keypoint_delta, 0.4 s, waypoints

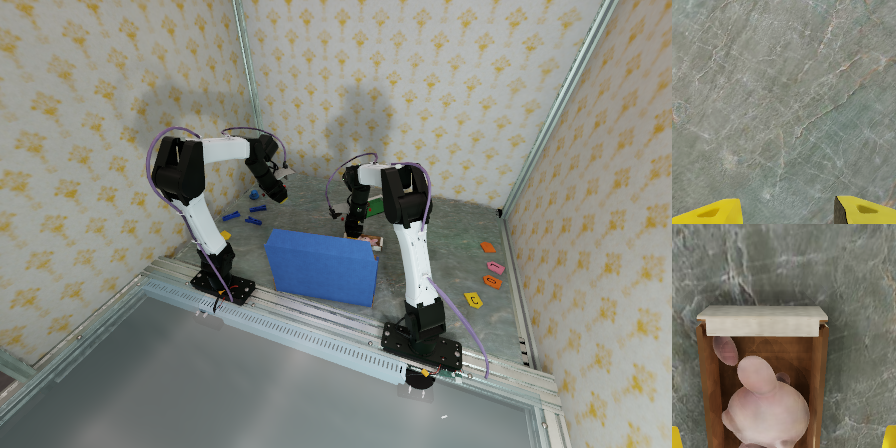R 66 648 756, -9 99 5, 17 -4 98, 73. L -207 561 831, 30 93 22, 61 0 -79, 32. Camera 710, 0 64 77, 100 0 0

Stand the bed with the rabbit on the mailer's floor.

R494530499531496487533504477 L500500499503500497498500504
